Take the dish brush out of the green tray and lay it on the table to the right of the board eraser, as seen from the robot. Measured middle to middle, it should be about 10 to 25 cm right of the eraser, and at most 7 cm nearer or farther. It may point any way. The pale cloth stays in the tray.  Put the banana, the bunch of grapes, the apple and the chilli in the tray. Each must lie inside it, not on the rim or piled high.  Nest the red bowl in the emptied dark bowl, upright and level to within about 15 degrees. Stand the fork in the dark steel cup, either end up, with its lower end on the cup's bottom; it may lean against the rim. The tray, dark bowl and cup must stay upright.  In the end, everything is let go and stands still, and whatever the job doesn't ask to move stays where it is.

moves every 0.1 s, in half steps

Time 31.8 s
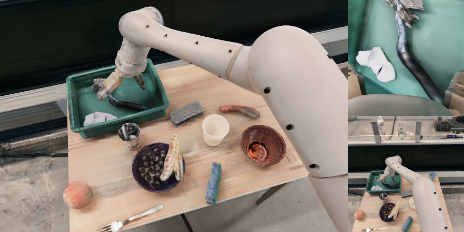C557 R449665386462592490574537557162e548577334

R501502498504488493483
R501506496510474488483
R493506496513468485473
R493504494513468485481
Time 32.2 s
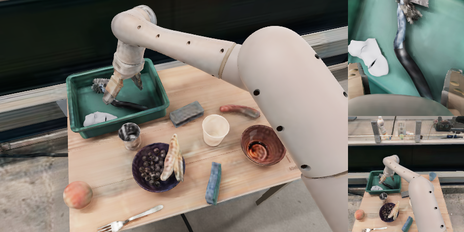C557 R451667386472595490565527571133e543576333

R491502493513468485472
R493504494513468485480
R491504495513468485472
R493504494511468482481
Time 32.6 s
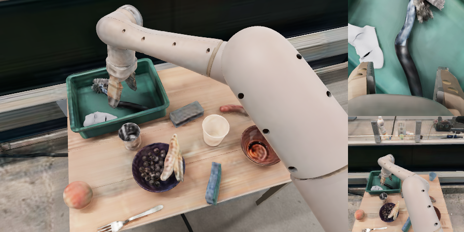C557 R451668385485599493549514586098e535574333

R493504494511468482472
R491504495513468485480
R493504494513468485472e463474490
R496504493513468483481e461470489
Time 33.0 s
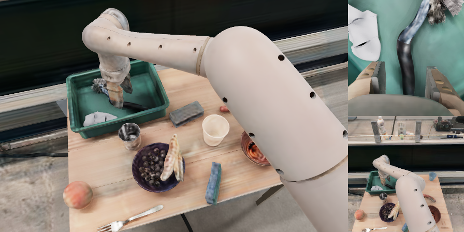C557 R452670384498600499529501596062e529572331

R491498495509480490490
R489496495502492499500
hold
hold
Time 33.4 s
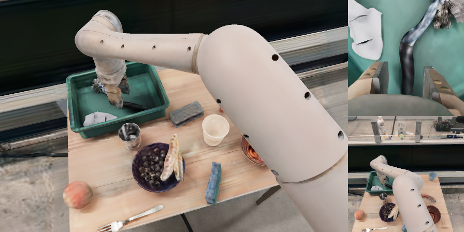C557 R451670384500600502523498597057e526570330

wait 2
R500506500
R500512500
R500516500
R502518501
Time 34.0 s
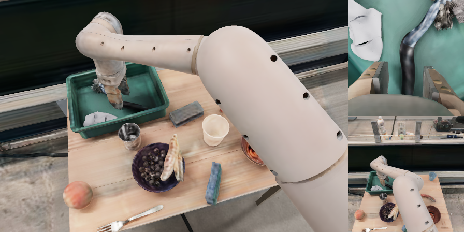C557 R450671384499600502522499597057e526571331

R502518501
R500518500
R502514501e488496499
R502514501e488494499
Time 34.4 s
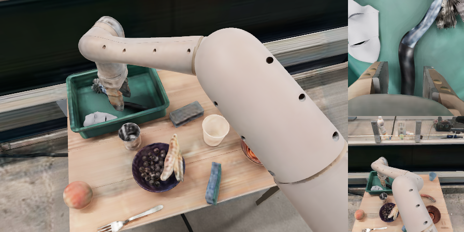C557 R451674384499600501523499597057e526571331

R498510499
R495512496
R497516497
R499518498
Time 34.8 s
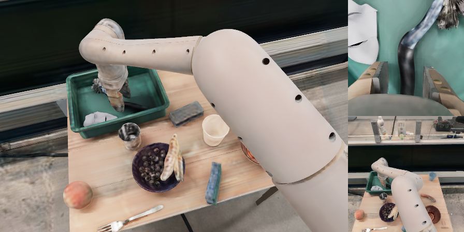C557 R451676384500600502523499597057e525572331

R496518499
R498518499
R498512499
R498512499
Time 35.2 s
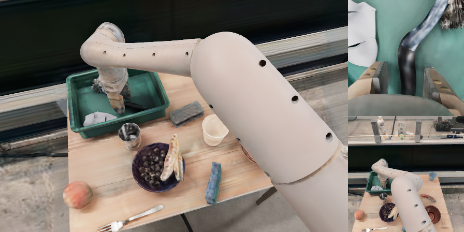C557 R451679384500600501522499597057e524573331

R498514499
R498516499
R498516499
R500500500
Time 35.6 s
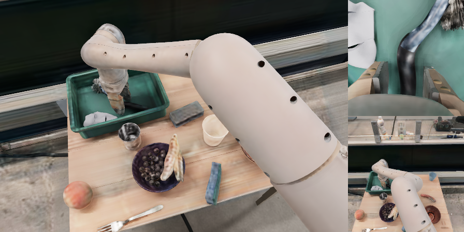C557 R450680384499600502523499597057e524574331

hold
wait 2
R500500500500500500489
R500498500501500498489
R500498500501500498460
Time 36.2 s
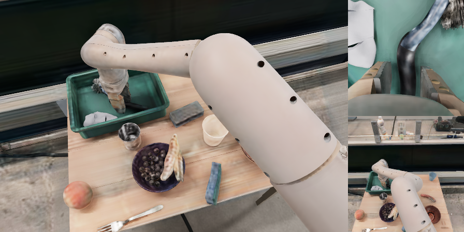C557 R451680384500600502523498597040e524574331

R498498499500500500460
R498498501500500500467
R498498501500500500472
R498498501500500500472
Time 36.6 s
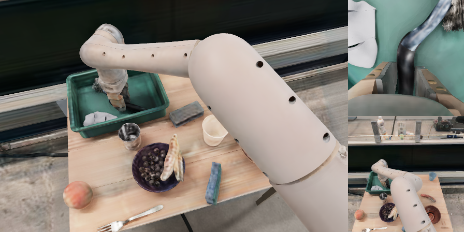C557 R451680384501600502522498597028e524573331

R499498502500500500472
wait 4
R500470500
R502438501
R512402503
R522386504
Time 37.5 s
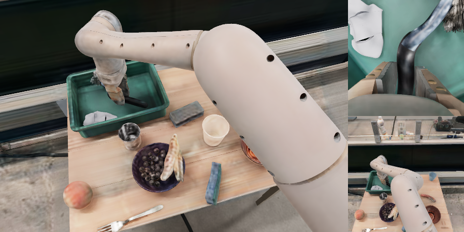C557 R452667384501600501522499597028e526567330

R539394509501502502490
R551410512
R551442510499518502490
R542464508499536502490e527460491
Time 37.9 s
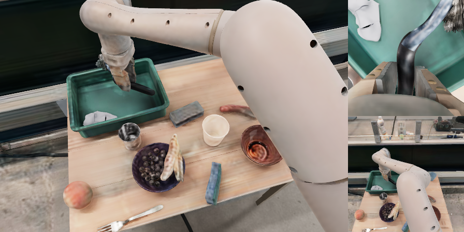C557 R460652385500600501532499595028e534557328

R537480502500540500490e519466491
R538480506502538499490
R536484504500536500490
R545488509500538500490
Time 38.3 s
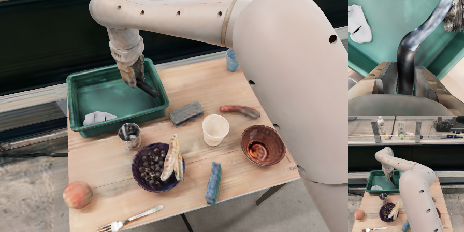C557 R467649386501600502558498582028e538553327

R548492507500538500490
R552494506500538500490
R554496509500540500490e529476494
R554498507498540499490e527476493
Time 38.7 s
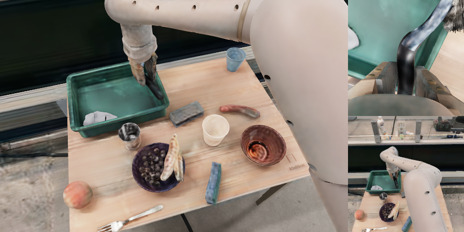C557 R476648388501600501579499561028e544550327

R557500510500538500490
R556504507500538500490
R568508509500538500490
R572512510500536500490
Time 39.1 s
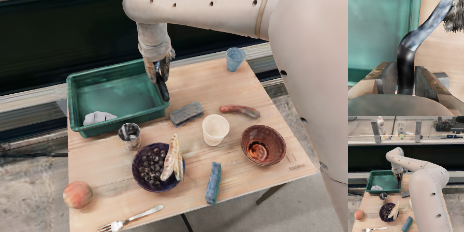C557 R486650390501600501593499537028e551547326

R580514512500538500490
R578514511500538500490
R580514512500540500490
R578516511500540500490
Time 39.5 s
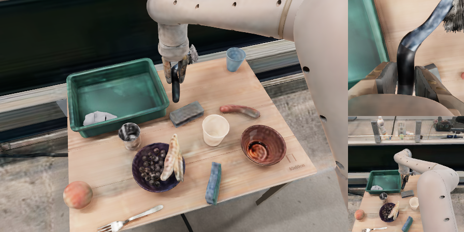C557 R500652393501600501600499510028e560546325

R574516508498540499490
R571516507498540499490
R566518508500538500490
R567520506500538500490
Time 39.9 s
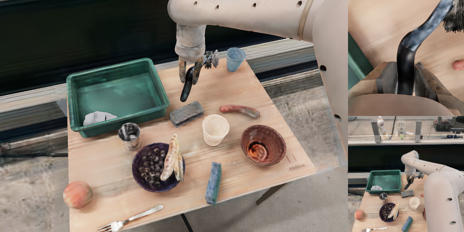C557 R512655395501600500598499481028e567546325

R565520506498540499490
R561520505498540499490
R555522505500540500490
R553522504500540500490
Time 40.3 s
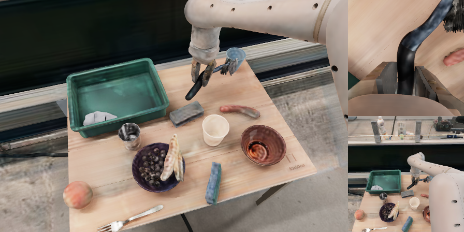C557 R523659397501600500588499453028e572547324

R551522502498538499490
R549522501498538499490
R545522502498540499490
R543522502498540499490
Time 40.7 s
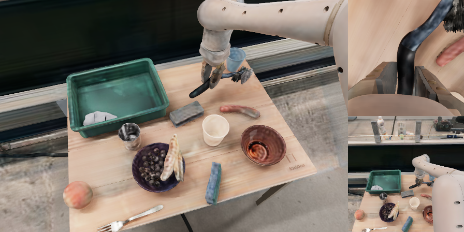C557 R532662399501600499571499429028e576548324

R545526502500538500490
R551528504500538500490
R557532504498540499490
R557534504498540499490
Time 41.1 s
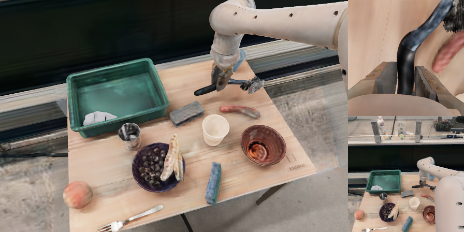C557 R541667400501600499548499412028e580550324

R553536504500536500490
R545532502500532500490
R536526498498524499490
R520528495498510499490
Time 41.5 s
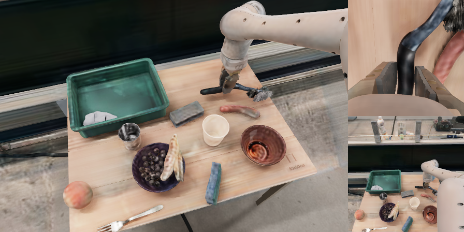C557 R548673401500600499530499405028e583552324

R507528498
R505526497
R505520497
R504518499
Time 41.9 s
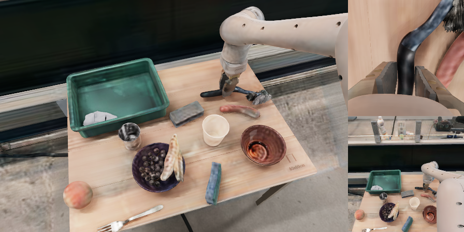C557 R548677401500600499529499404028e583555325

R504518499
R504518499
R504516499
R504510499500500500528
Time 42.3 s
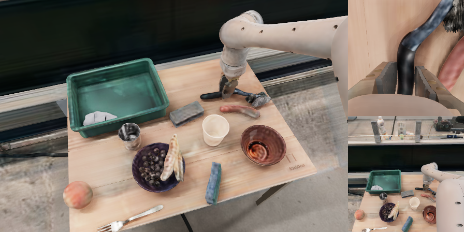C557 R549680401500600499529498404030e583556326

R504504499500500500528
R504502499500500500524
R502502499500500500506
hold
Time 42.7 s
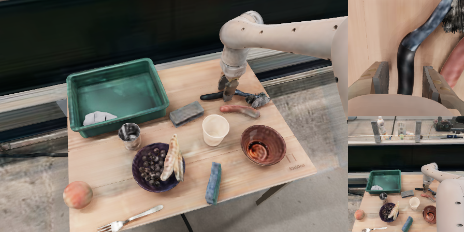C557 R549680401500600499529499404055e583556326

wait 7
R500474500500504500500
R500446500500506500500
R504430493500518500500
R509432484500528500500
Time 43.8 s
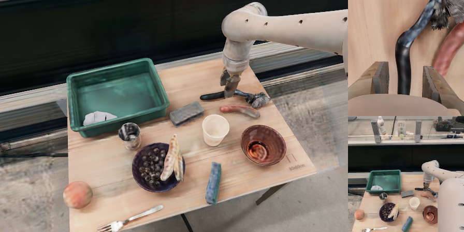C557 R550671400501600498520498402055e584551323

R517448468502526501500
R521462454502522501500
R519476470500512500500
R518486474502510501500
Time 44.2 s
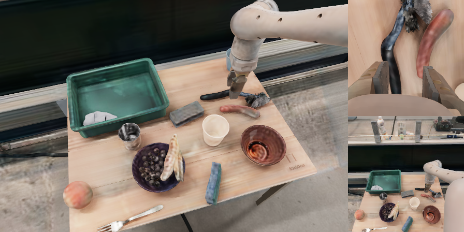C557 R553666393500600498506498400055e589543317

R516494465500516500500
R520494464500516500500
R511492482502508501500
R508500486500506500500
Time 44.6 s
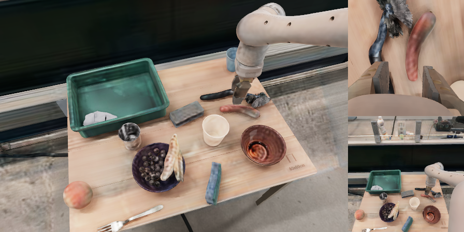C557 R556665387500600498497498400055e592539314

R506504485500508500500
R506506485500508500500
R508504488500506500500
R507504490500506500500
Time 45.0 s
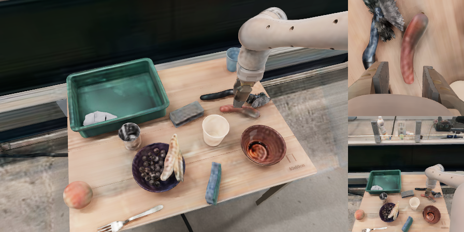C557 R557667384500600498492498400055e593538313

R507504490500506500500
R505504489500506500500
R505504491
R503500497
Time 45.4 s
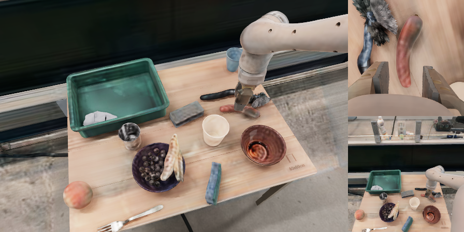C557 R558668382500600498489498401055e594538312

hold
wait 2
R500516500
R500532500
R501538496
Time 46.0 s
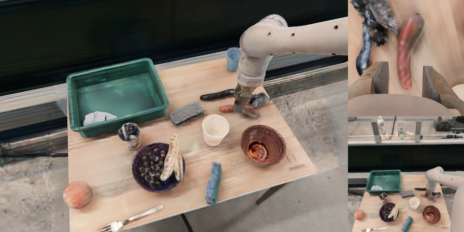C557 R558671382500600499489498401055e594539313

R501534496
R501528498
R501524498
R501520498
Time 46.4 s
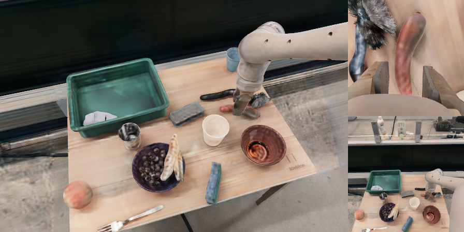C557 R558676382500600498489498401055e594542315

R501518498
R501518498
R498518499
R498514499
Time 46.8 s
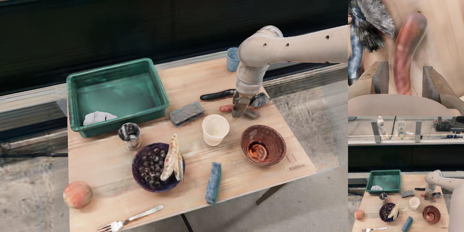C557 R558679382500600498489498401055e593543316

R498508499500500500460
R500502500500500500460
R500502500500500500460
R500502500500500500471
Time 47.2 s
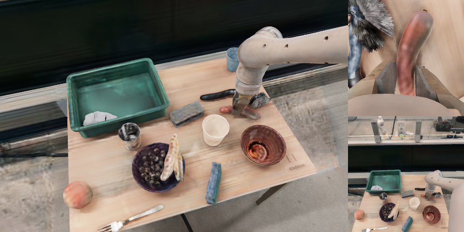C557 R558680382499600498489498401030e593544316

R500502500501500498471
R500502500501500498471
hold
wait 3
R482478503
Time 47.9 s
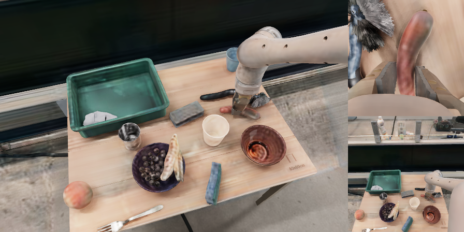C557 R558679382500600498489498401030e592543316

R464454509
R443438517501508502490
R433436523503514503490
R429450522501510502490
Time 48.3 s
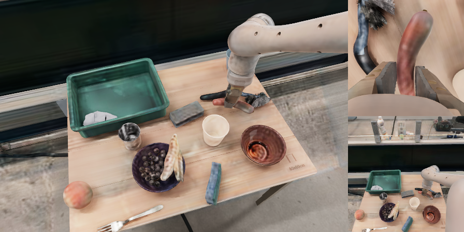C557 R549670384500600499482498402030e588540316

R428460521501508502490
R426468521502506501490
R426470519502504501490
R424472518501504502490
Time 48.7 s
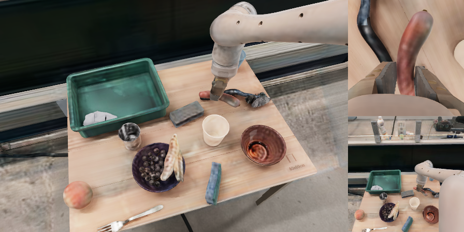C557 R536664388499600499477499403030e580539318

R426472519499506502490
R426472521
R424476518500504500490
R424478518
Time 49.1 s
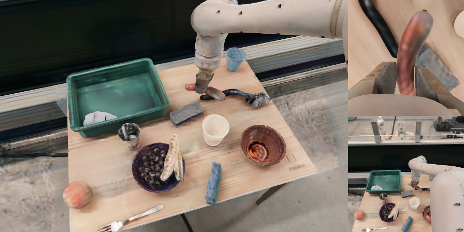C557 R523659392499600499473499404030e572540321

R422478518502502501490
R422478518501504502490
R425476516499506502490
R427478517
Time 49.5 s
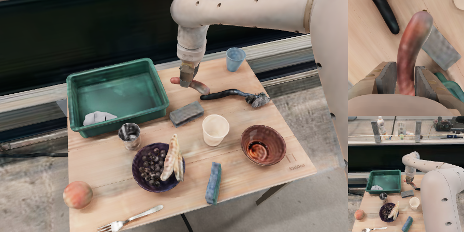C557 R509655396499600500470500405030e562542323

R423480516500504500490
R423480516500504500490
R421480515501504502490
R423484516501504502490
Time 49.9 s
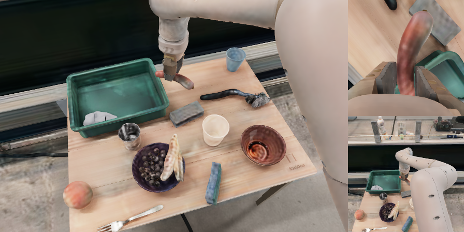C557 R496651400499600501466500406030e552545325

R425484514500504500490
R423488516500506500490
R419492515499506502490
R421496513499506502490
